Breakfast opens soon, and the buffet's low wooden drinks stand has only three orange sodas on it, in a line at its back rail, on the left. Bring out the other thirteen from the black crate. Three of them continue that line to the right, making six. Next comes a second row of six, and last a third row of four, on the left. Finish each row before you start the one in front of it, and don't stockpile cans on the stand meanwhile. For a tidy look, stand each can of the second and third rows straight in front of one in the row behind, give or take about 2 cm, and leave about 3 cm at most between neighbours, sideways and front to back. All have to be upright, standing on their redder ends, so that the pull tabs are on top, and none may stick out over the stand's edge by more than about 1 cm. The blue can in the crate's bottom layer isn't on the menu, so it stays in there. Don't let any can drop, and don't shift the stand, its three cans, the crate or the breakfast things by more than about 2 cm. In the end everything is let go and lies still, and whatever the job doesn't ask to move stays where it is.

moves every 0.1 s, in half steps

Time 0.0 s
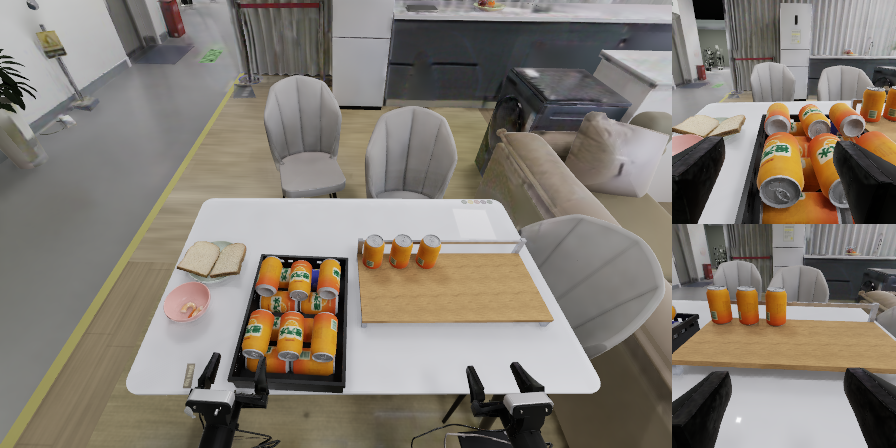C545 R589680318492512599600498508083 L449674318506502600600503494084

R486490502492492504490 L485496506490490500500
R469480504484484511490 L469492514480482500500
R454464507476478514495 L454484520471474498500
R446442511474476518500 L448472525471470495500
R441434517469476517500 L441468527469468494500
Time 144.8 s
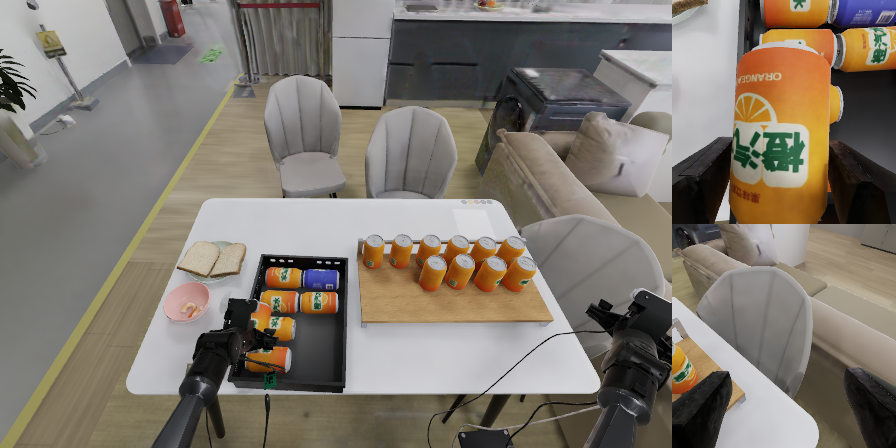C545 R658652333567544560569496427083 L450689339504584553600501492065

L500490513508498499490
L498494509
L499496504
L499498502
hold
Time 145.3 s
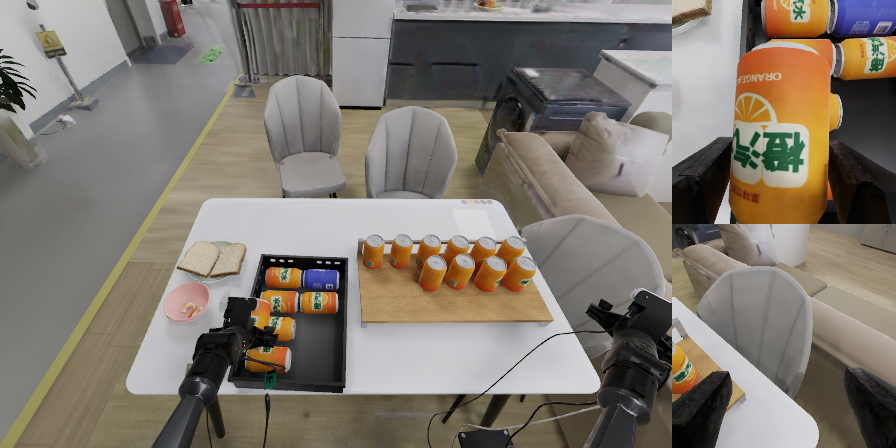C545 R658652333567544560569496427083 L450688340503583556600501492065

hold
L517500508499494489490
L534500519497486478490
L552498528494480465490
L563496536493476459490
L571492540495474458490
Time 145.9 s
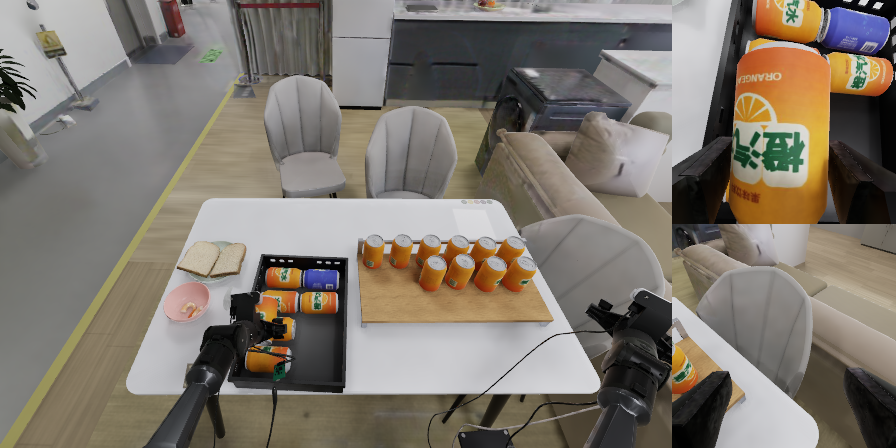C545 R658652333567544560569496427083 L457689344511583554599484505065

L572490541493472457490
L573488539493472457490
L573486539492474458490
L575484540492474458490
L575482540490474457490
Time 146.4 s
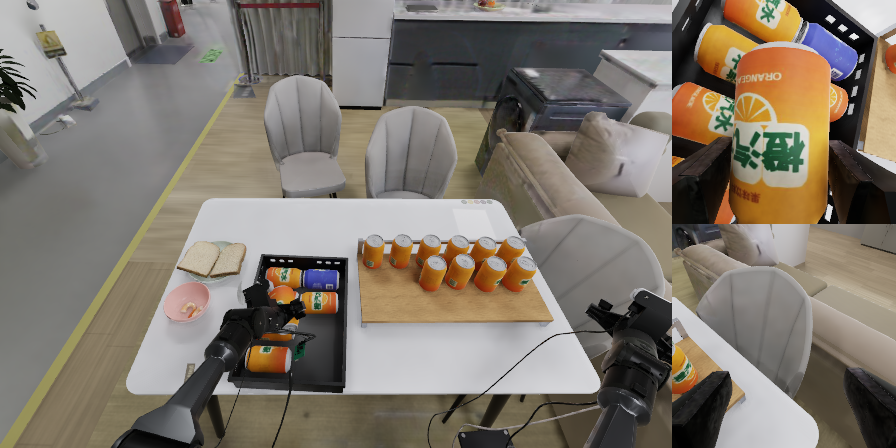C545 R658652333567544560569496427083 L471688352523582552587459526065

L578478540490472457490
L579476541490472457490
L579472541490472457490
L579470541490474457490
L581466540490474457490
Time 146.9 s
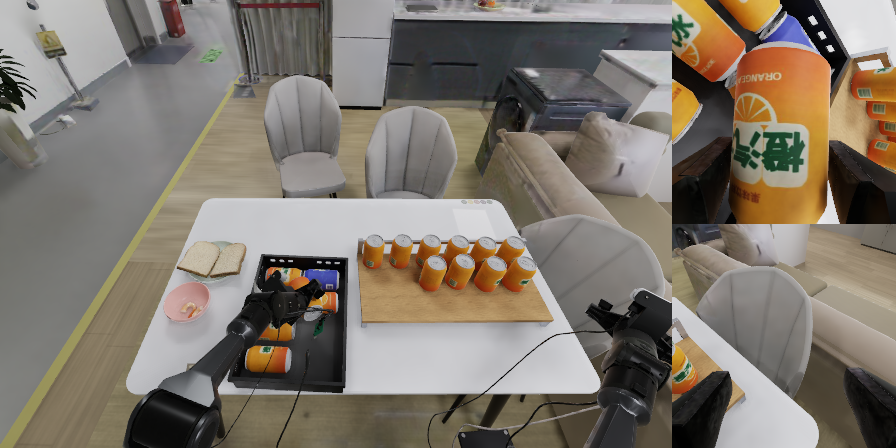C545 R658652333567544560569496427083 L485686360534579552565441547065

L582464538490474457490
L581462535489474456490
L580460534489476456490
L580458531487476457490
L581456530487476457490
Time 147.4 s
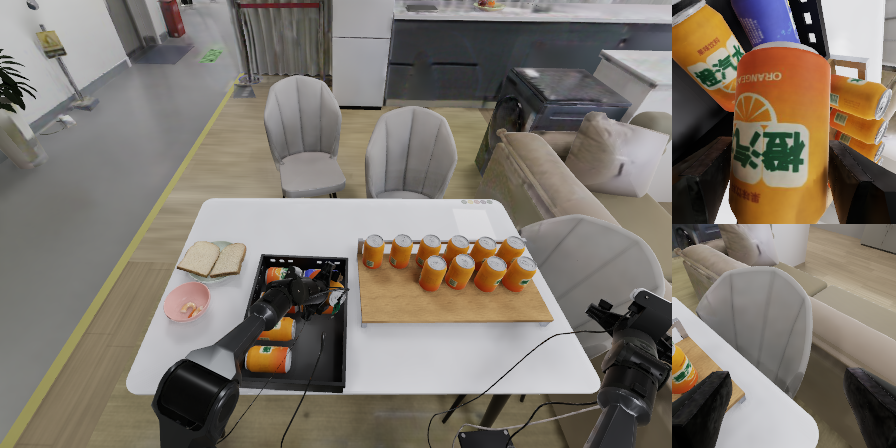C545 R658652333567544560569496427083 L500685369543574551537433565065

L580454527486476456490
L579452526487476455490
L579448526487478455490
L579444526487478455490
L579440526487478455490
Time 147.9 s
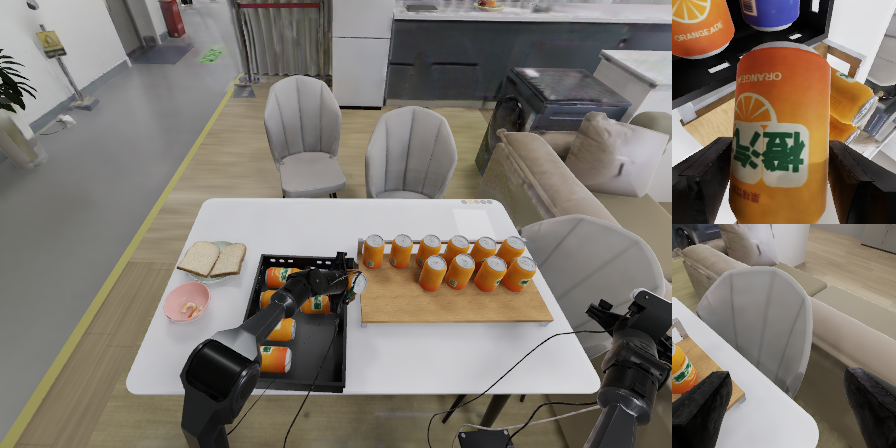C545 R658652333567544560569496427083 L514684376552568552506437577065

L580438524486478453490
L582436525486480453490
L583434527484480452490
L583430527485480451490
L583428527485480451490
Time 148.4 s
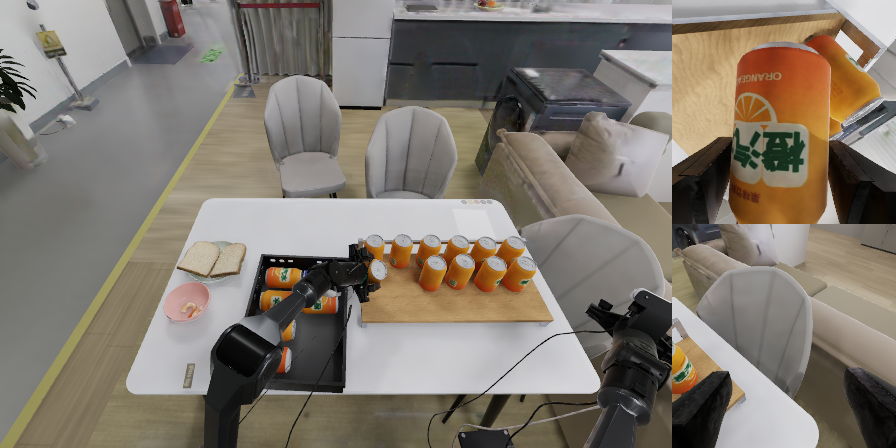C545 R658652333567544560569496427083 L529683384559562552477451584065

L582426525486482449490
L581424522485484448490
L581424520485486448490
L581424517483486447490
L579430513482486448490
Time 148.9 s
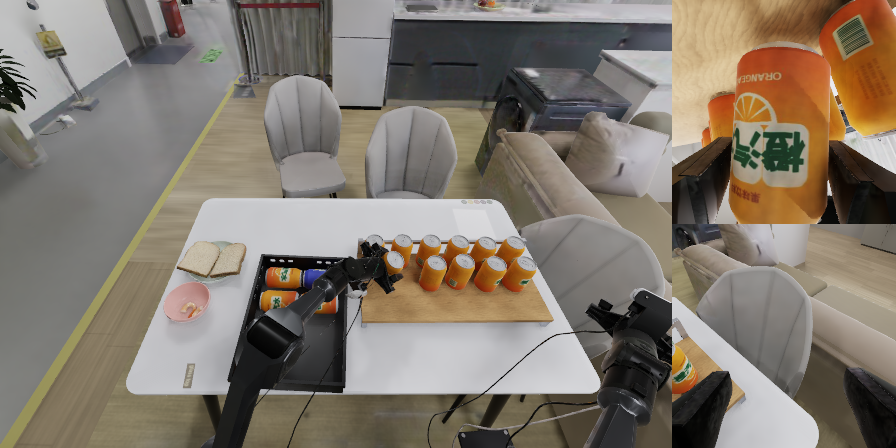C545 R658652333567544560569496427083 L544686393566553554453473584065

L575436508480488447490
L562448502484490452490
L549452495486492459490
L537440491495498468490
L531430486501502473490
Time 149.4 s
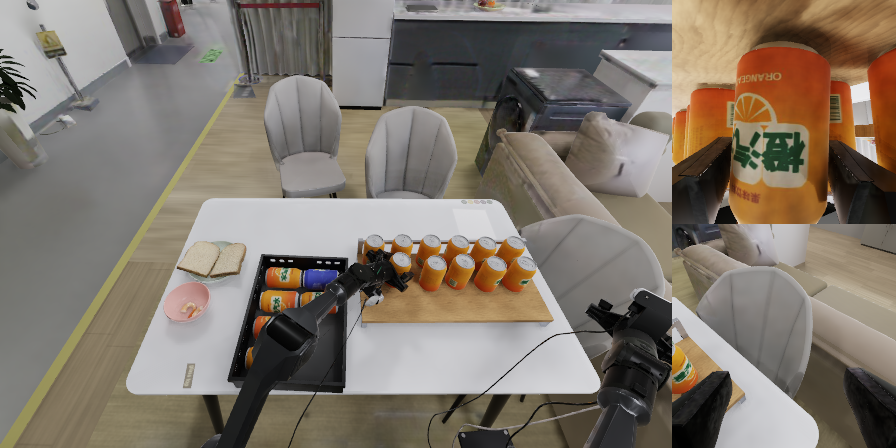C545 R658652333567544560569496427083 L551694397568547557438495579065

L529438479502508478490
L528446474501510483490
L528450471499510484490
L527452468500512487490
L526456467501514488490
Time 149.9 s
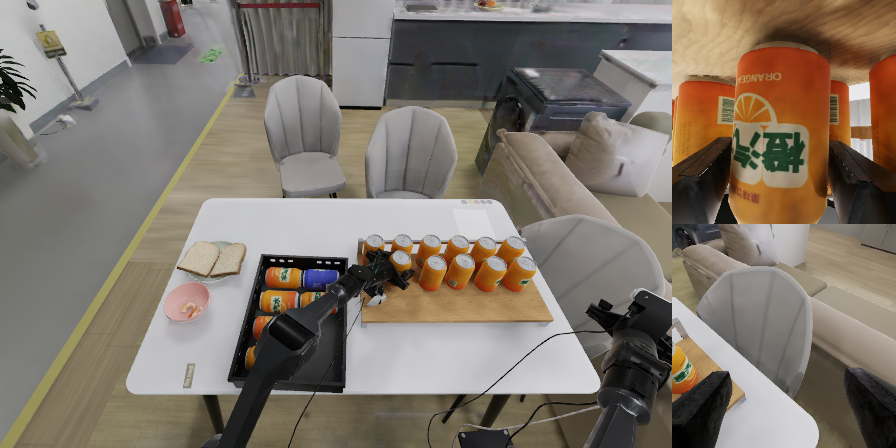C545 R658652333567544560569496427083 L551694399568544559435498576065

L527462465501516488490
L525468464500516490490
L525472464499516489490
L527472462499516492490
L527470462499518492490
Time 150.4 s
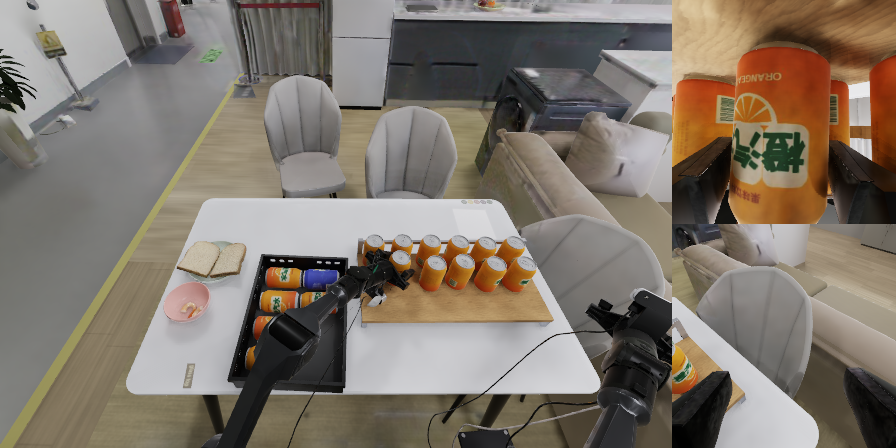C545 R658652333567544560569496427083 L551694399568542560434498575065

L527470462499518492490
L527470462499518492490
L525470464499518492490
L525470464499518492490
L524472466499516492490
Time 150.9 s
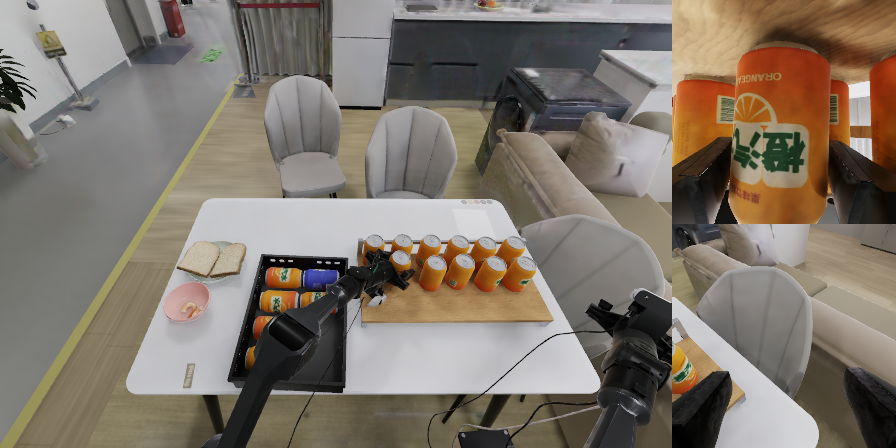C545 R658652333567544560569496427083 L551694399568542560435497576065

L523474467498516493490
L523476470498514493490
L523476477499510492490
L517476485501508493490
L512478491501504496490
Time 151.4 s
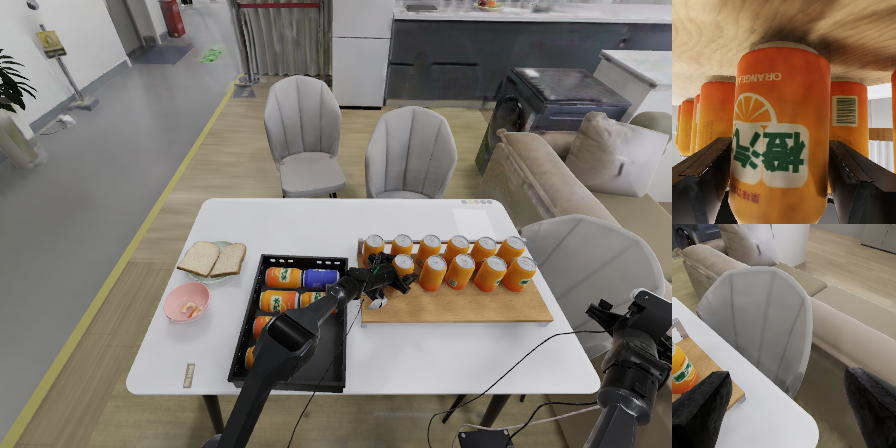C545 R658652333567544560569496427083 L553694395572542555439500580065

L508480496
L502480504
L498482509
L494482511
L494482511
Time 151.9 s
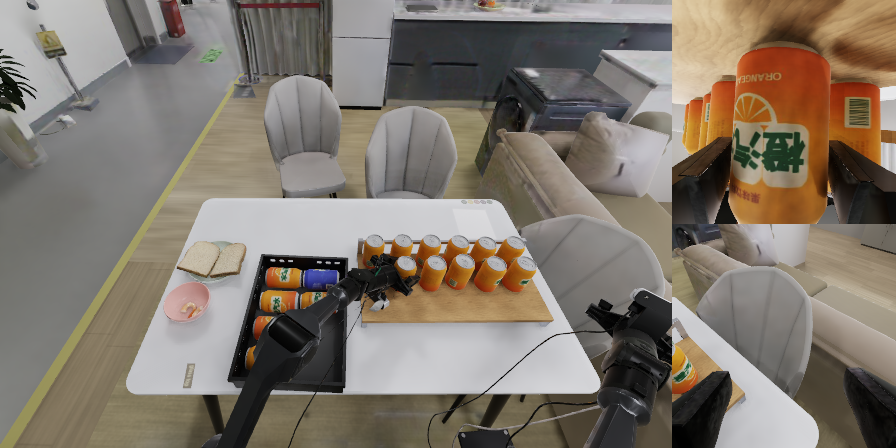C545 R658652333567544560569496427083 L555694393573543554440501580065

L495484509
L495484509
L494488508
L495492506
L498496503
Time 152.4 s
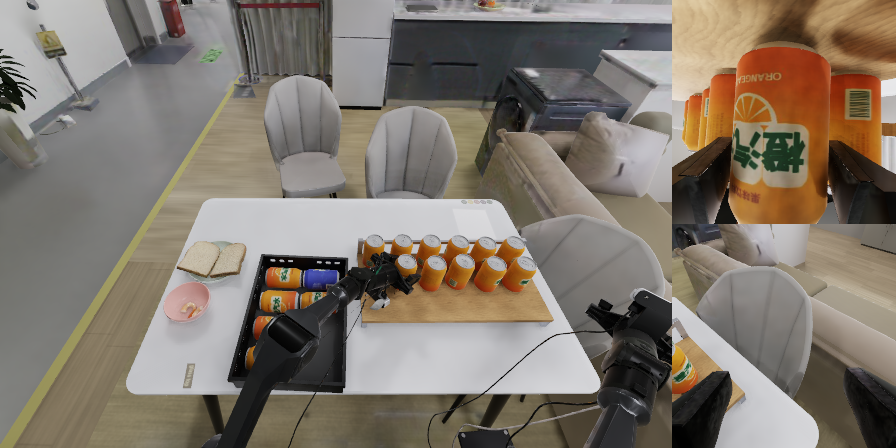C545 R658652333567544560569496427083 L555692394573541554440501580065

L498498503
L498500503
hold
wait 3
L502502501
L505506504
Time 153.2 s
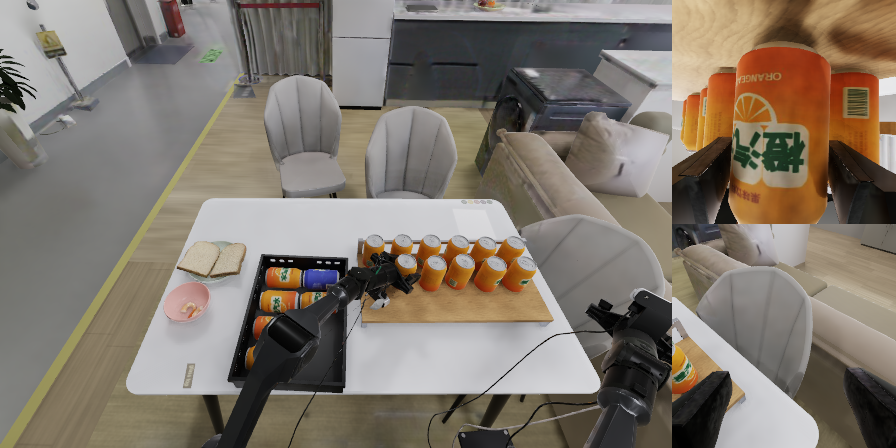C545 R658652333567544560569496427083 L555692394573541555440500580065

L506512502
L506520502
L504528501
L503528500
L504522498497500500514
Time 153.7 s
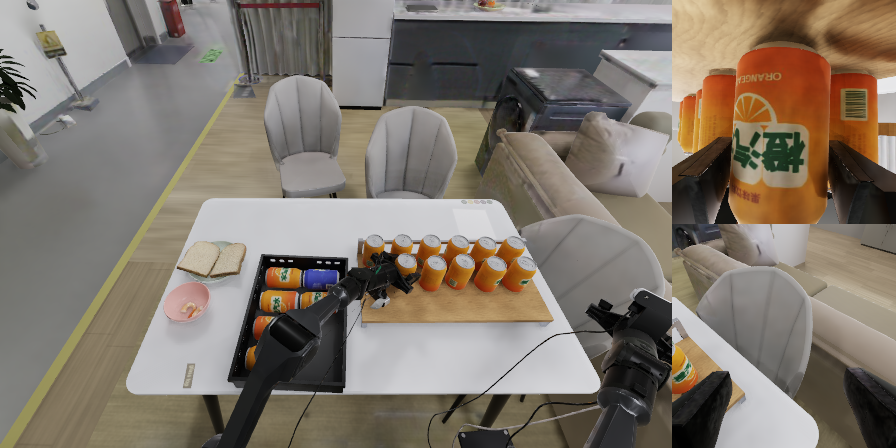C545 R658652333567544560569496427083 L555693395573540556439499580066

L504518495497502500509
L504516495497502500506
L502528494
L503538492493502502500
L503542490492502504500
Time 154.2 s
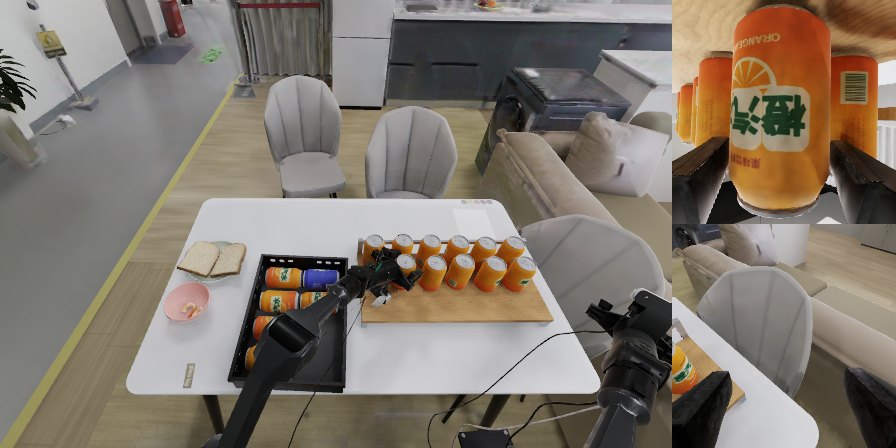C545 R658652333567544560569496427083 L556689396573538557439499579074

L485528481494504505500
L466512469495504506500
L452492458497504508500
L443468459501504506500
L439468458501506506500
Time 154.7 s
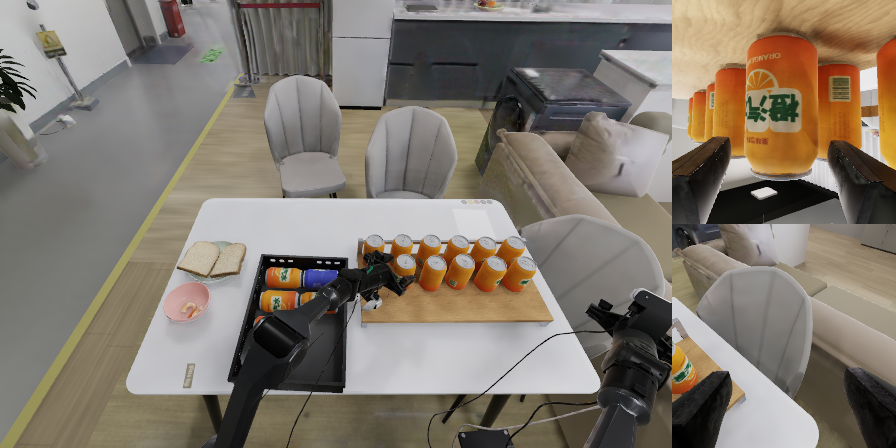C545 R658652333567544560569496427083 L548686390572541555440497580074

L436482455500510510500
L431510459499516517500
L427532464499522524500
L424548471500526530500
L422554477500528536500
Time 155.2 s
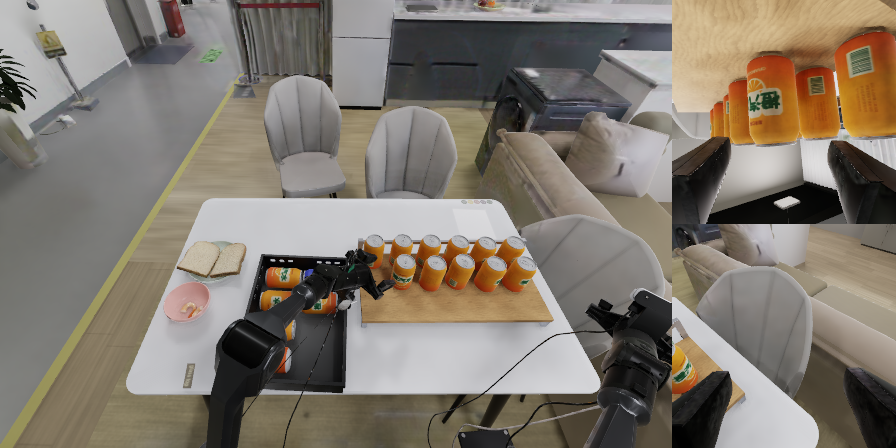C545 R658652333567544560569496427083 L533683384573548548452486586074

L418552482502526537500
L415548485501524538500
L413546488499520537500
L412546490499516537500
L412544493497512536500
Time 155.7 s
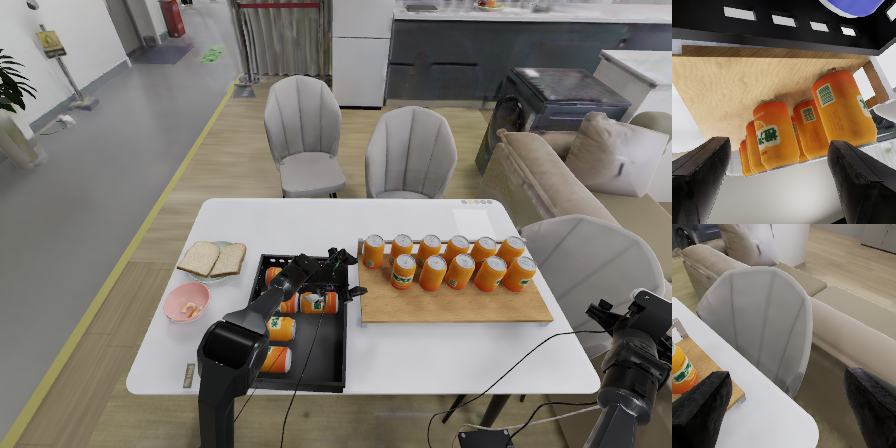C545 R658652333567544560569496427083 L516686381567563539473473592074

L412544495497510536500
L411548497495506536500
L409548500495504536500
L410548501494504534500
L409548503494502534500
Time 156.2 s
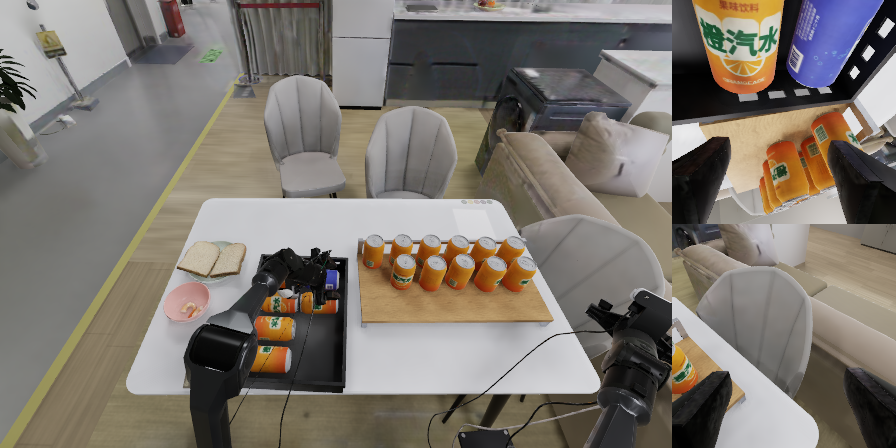C545 R658652333567544560569496427083 L499690379554578533488469594074

L411550504493500532500
L409550503491500534500
L409548503491498534500
L409548500490498533500
L407548499490498533500
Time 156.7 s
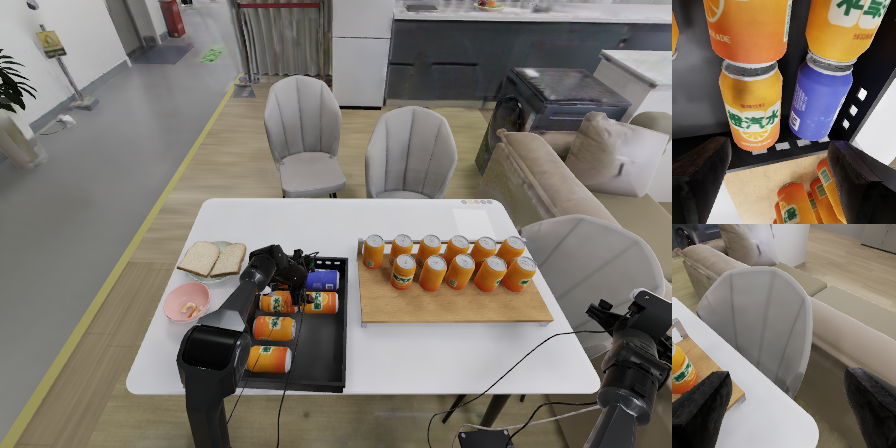C545 R658652333567544560569496427083 L482694378537588528496471596074

L407548499490498533500
L407546499491498531500
L416542498491498528500
L433540499492498524500
L444538500492498519500
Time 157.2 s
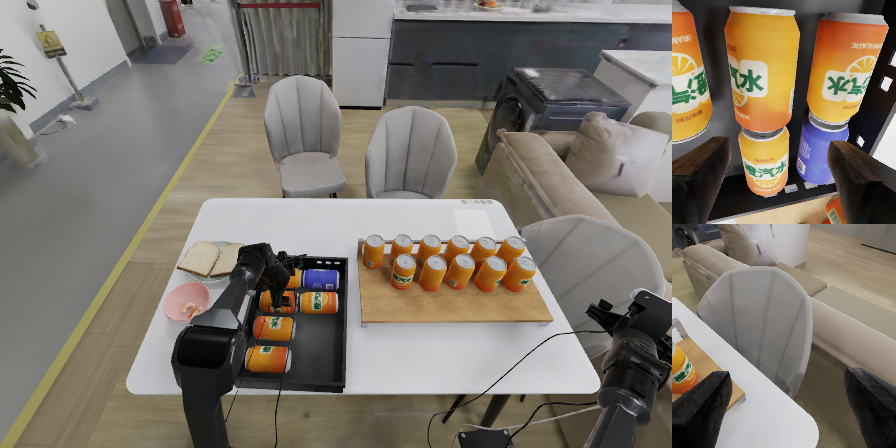C545 R658652333567544560569496427083 L467696376523594524501475597074

L450536502494498518500
L453536502494496518500
L458536503493496515500
L468534503495498514500
L470534502494498511500
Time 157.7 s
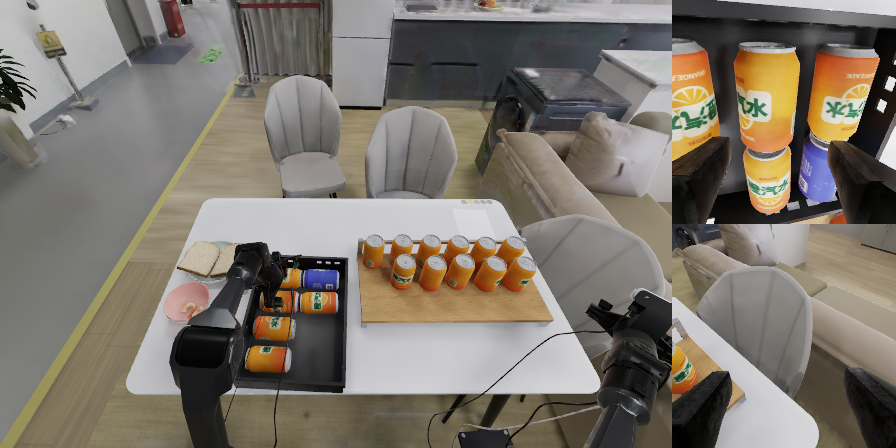C545 R658652333567544560569496427083 L462697376516596523502477597074

L469536501494498511500
L467536500493498512500
L466536501495498514500
L469536501493498512500
L473536502495498509500
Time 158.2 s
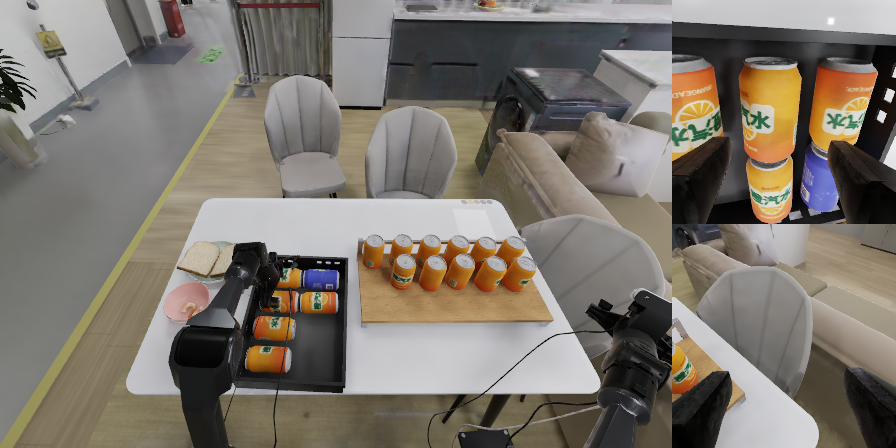C545 R658652333567544560569496427083 L458697375513597522502478597074

L479534504495500509500
L482536504497500508500
L483536502495500506500
L485536503495500506500
L485534503495500506500
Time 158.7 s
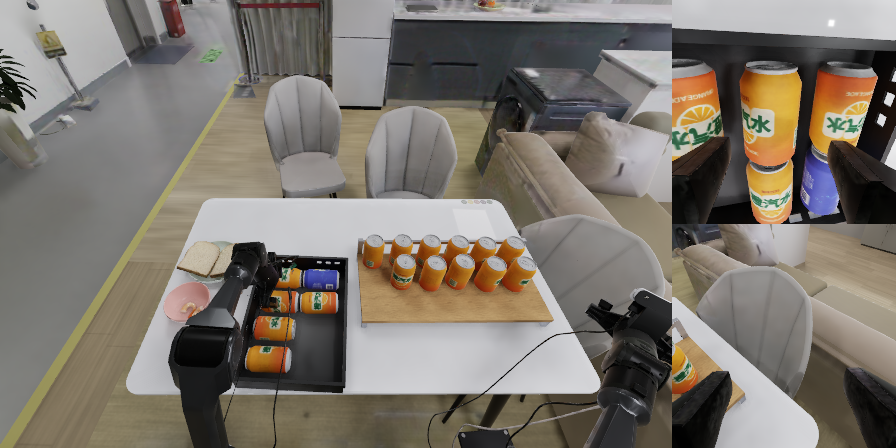C545 R658652333567544560569496427083 L458698375512597521502479598074

L488532503495500506500
L490524503
L494514501
L497506500
hold
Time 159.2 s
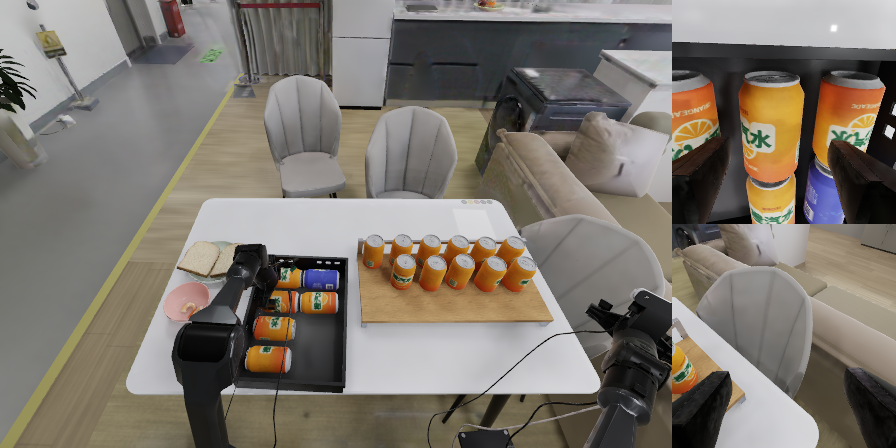C545 R658652333567544560569496427083 L456701376510598520503480598074

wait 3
L500518500497500500500
L500536500492498501500
L500544500489498501500
L500544500489500501500
L502534504492500501500
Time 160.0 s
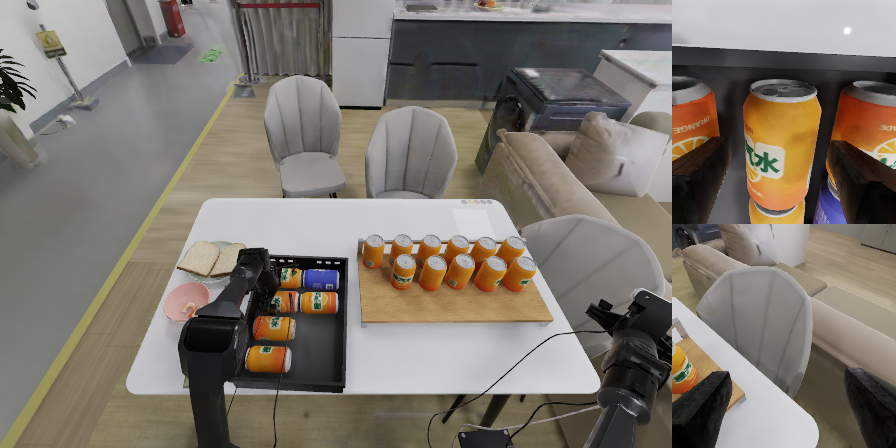C545 R658652333567544560569496427083 L456709375509599513502487599074

L504526505494502501500
L505520506496502502500
L504518505496502502500
L505514504
L505514504496502499500
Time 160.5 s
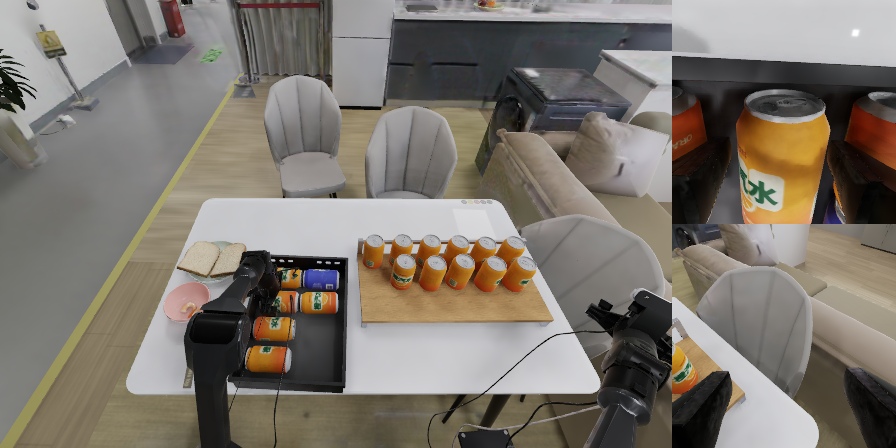C545 R658652333567544560569496427083 L455715376508599509501490600074

L506510502
L506510502496502499500
L506504502
L506502502
L506498502
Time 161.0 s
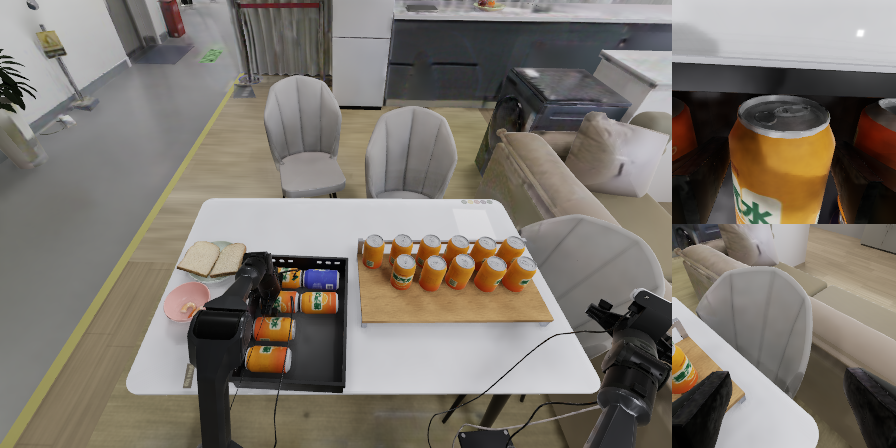C545 R658652333567544560569496427083 L455718376508599507501493600074

L506494502
L506494499500502500460
L506494499500502500460
L506492499500502500460
L506492499500502500460
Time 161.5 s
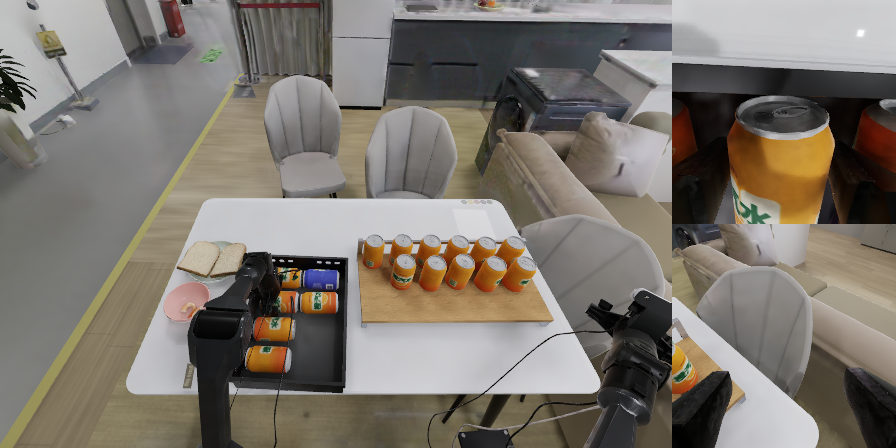C545 R658652333567544560569496427083 L455718376508599507501493600066

L506494499500502500460
L506476502
L506460502
L504440501503500500490
L503424502507500501490
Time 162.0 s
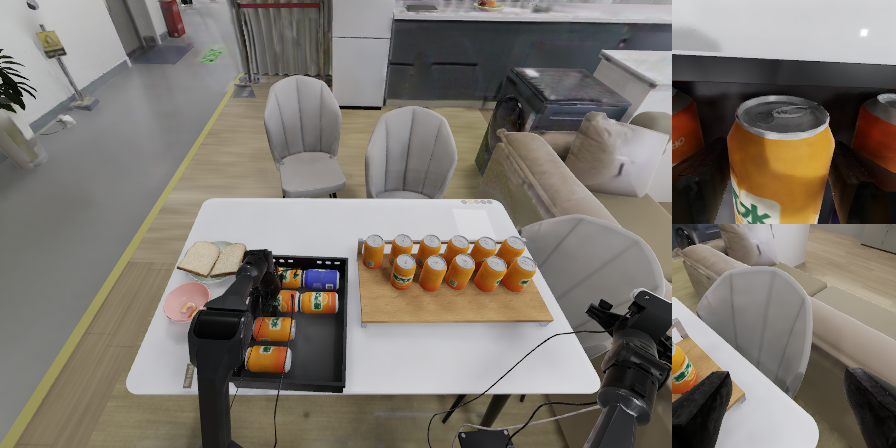C545 R658652333567544560569496427083 L455715376508600506502494600066

L502410501513498500490
L502404501517498498490
L500408500521498499490
L500414500521498499490
L500440500516498499490
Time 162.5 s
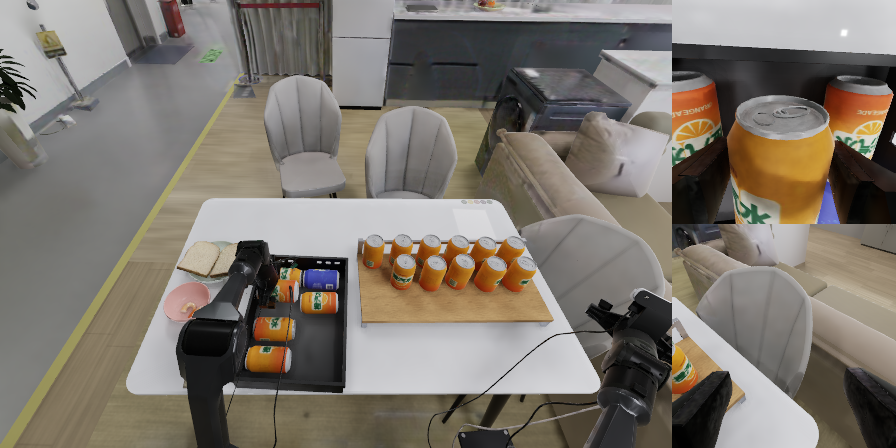C545 R658652333567544560569496427083 L456700376508599515502485599066

L498464499510498500490
L498480499
L500484500
L499482504
L501482506506500499490
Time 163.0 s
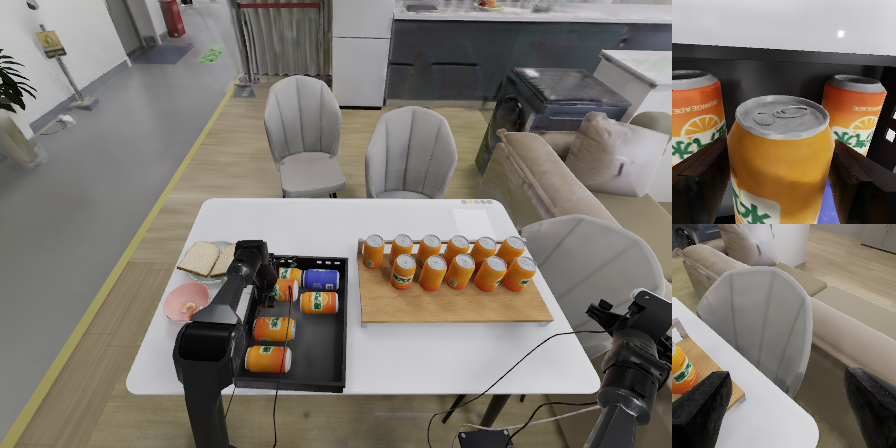C545 R658652333567544560569496427083 L455699375508598516501484599066

L501484506
L501490506
L499492504
L499494504
L500496503
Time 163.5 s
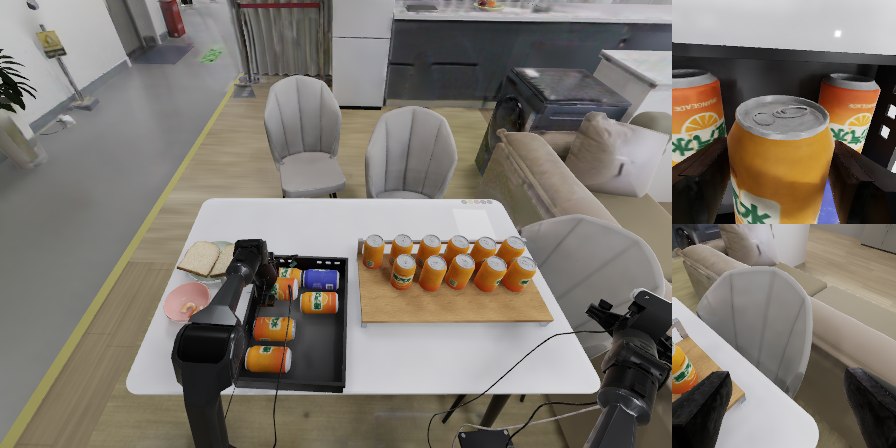C545 R658652333567544560569496427083 L456697375508598517501482598066

L500496503
hold
hold
hold
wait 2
L506494515514504501490
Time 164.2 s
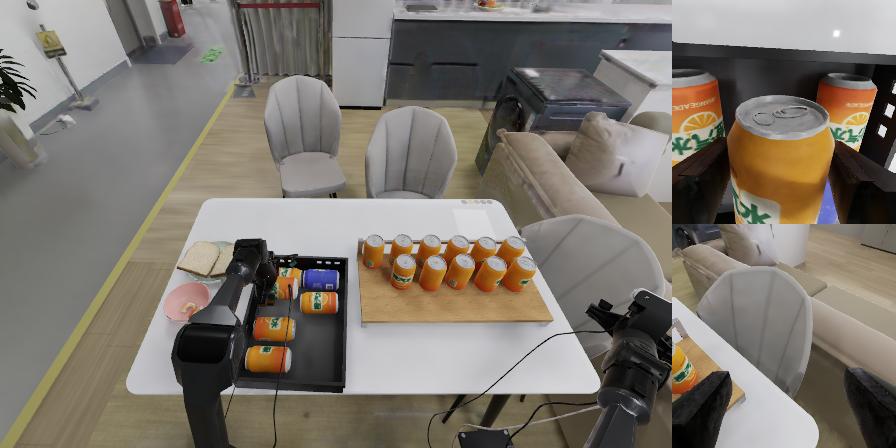C545 R658652333567544560569496427083 L456697376508598519501481598066

L511484529526508502490
L517476543540512503490
L522472550545514504490
L524468554548516507490
L523464558549516508490
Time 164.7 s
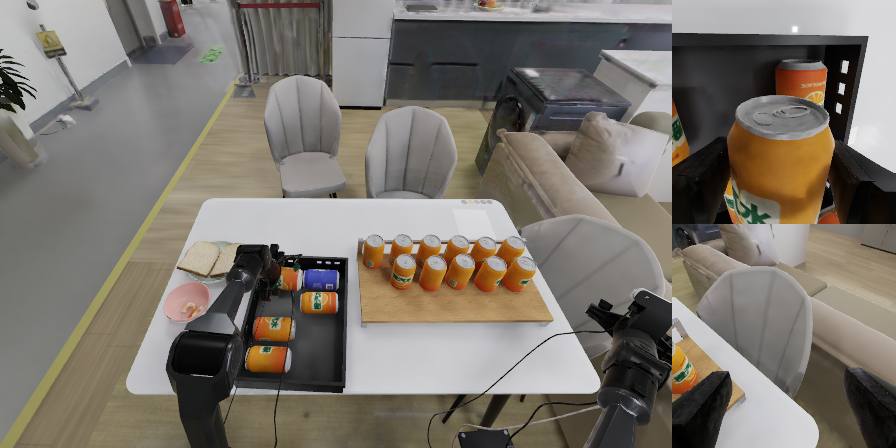C545 R658652333567544560569496427083 L459692383508591541508458591066

L526456561551518509490
L528450565553518510490
L531444567555520510490
L533438569555520510490
L536432568557520511490
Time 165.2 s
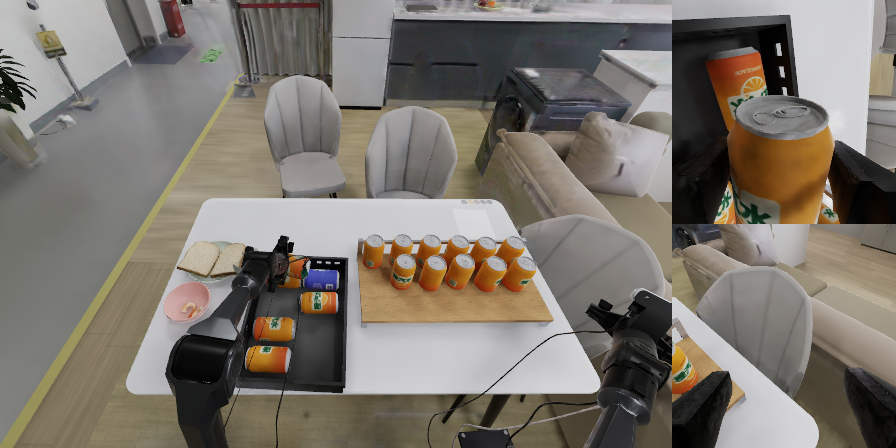C545 R658652333567544560569496427083 L464686392510577563522436574066

L539424571559520513490
L542420570560522514490
L546418571560522514490
L550420569559522515490
L554418567561524517490
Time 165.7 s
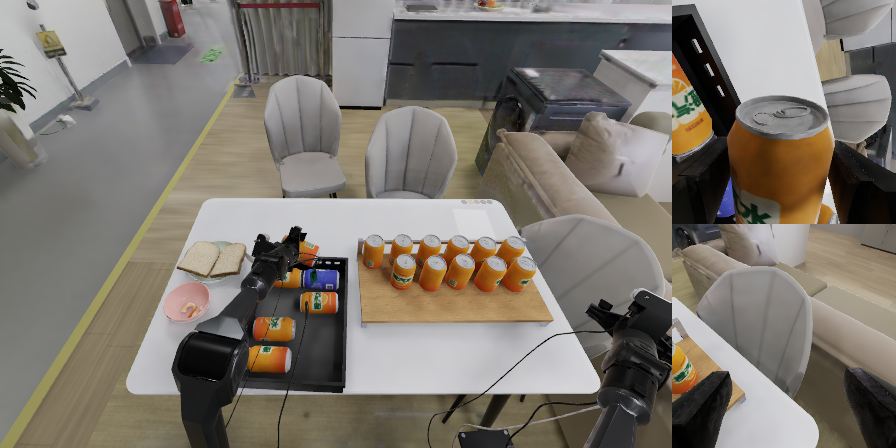C545 R658652333567544560569496427083 L472679402514559579537423551066

L558408563562524518490
L561398558565526517490
L564392547565526517490
L566388539567526519490
L567386524567526519490
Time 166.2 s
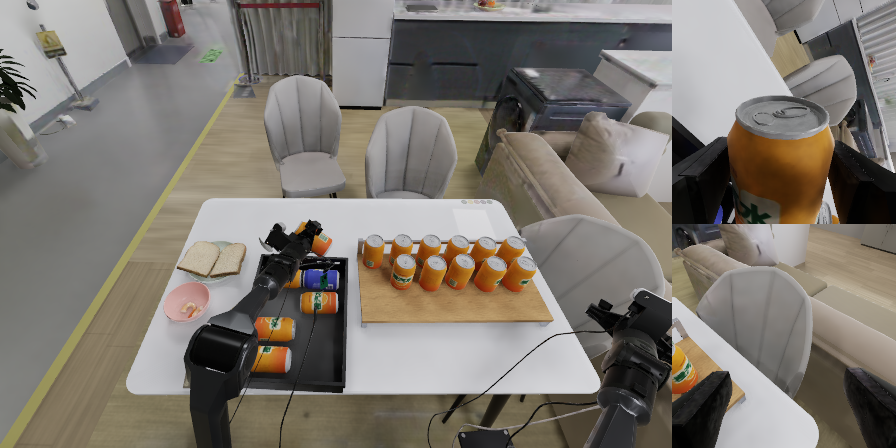C545 R658652333567544560569496427083 L482672410522541588555420524066

L569384515567526519490
L568386504567526519490
L568390494565526520490
L569402483563526523490
L570410475560526524490
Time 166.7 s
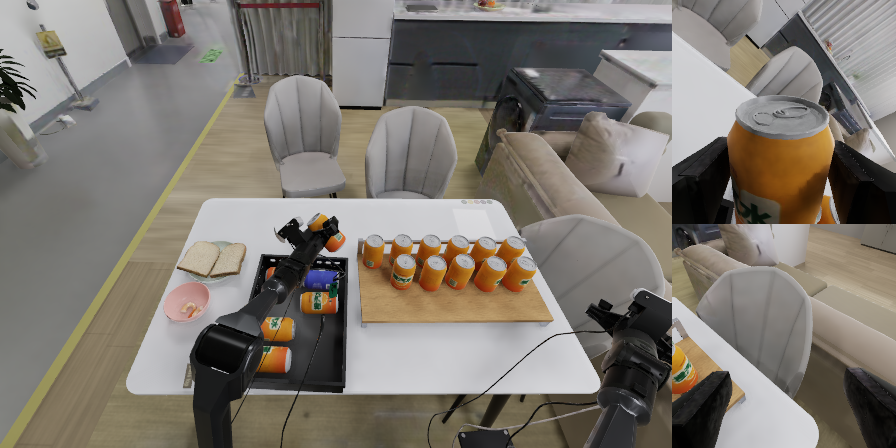C545 R658652333567544560569496427083 L493665410532524592570429494066

L570418471559526525490
L571422467557526524490
L573434465557526524490
L574444464556526526490
L577458463553528526490
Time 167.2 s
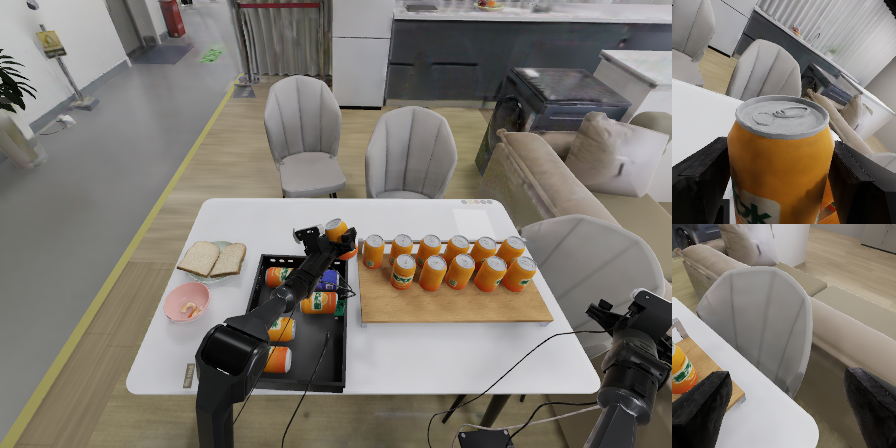C545 R658652333567544560569496427083 L505666404544516589581451469066

L577472463550528526490
L575482465547528524490
L574486466545526520490
L570488468543526516490
L569490470542526515490
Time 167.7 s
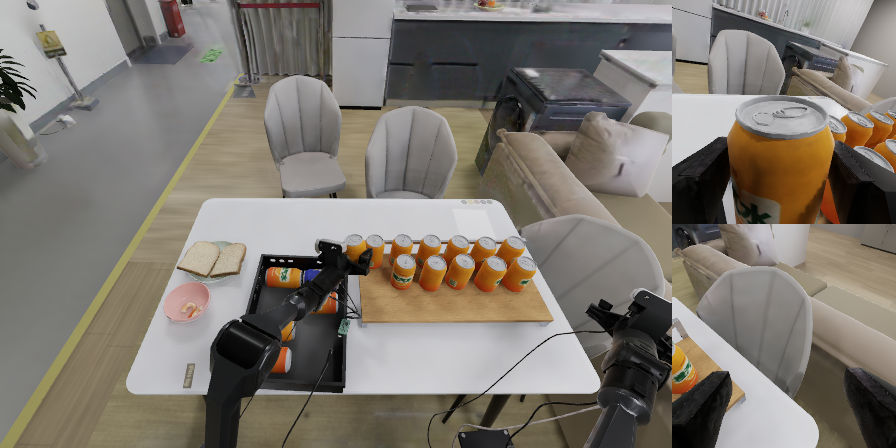C545 R658652333567544560569496427083 L517677398555517582583477449066

L568492471541524512490
L568494474540524511490
L565490482538520504490
L556484490534518499490
L546466496532514492490
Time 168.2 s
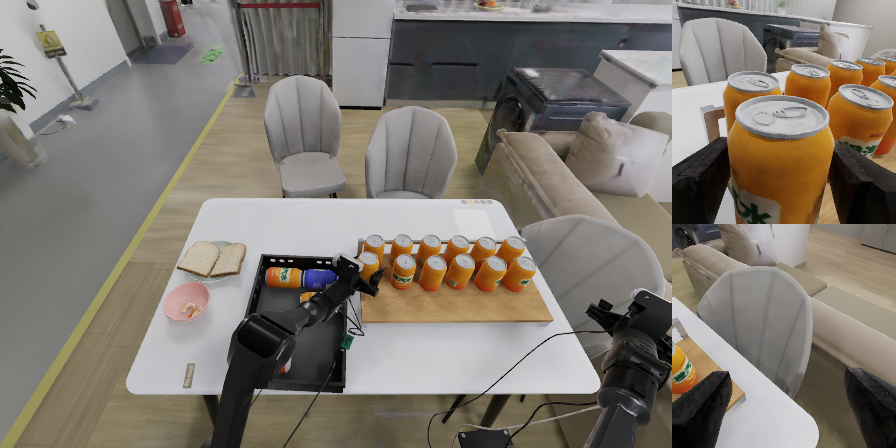C545 R658652333567544560569496427083 L527691395562522576578494438066

L537452501531510486490
L532442502531510483490
L529444502528508481490
L524448501525506481490
L523450500523506483490
